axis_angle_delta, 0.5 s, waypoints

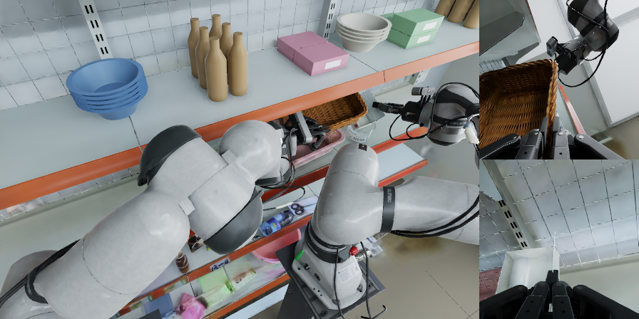R 362 -832 189, 93 23 -29, 13 -94 -33, 3. L 308 -526 213, -7 -99 -12, -91 11 -41, 11. Camera -223 75 839, 62 -31 -72, -44 -90 0

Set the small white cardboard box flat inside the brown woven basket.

right position: 0.0 0.0 0.0; rotation: 0.83 0.52 -0.21 0.1; gripper: 0.0
left position: 2.8 0.8 -3.4; rotation: 0.71 0.09 0.70 7.9; gripper: 0.0
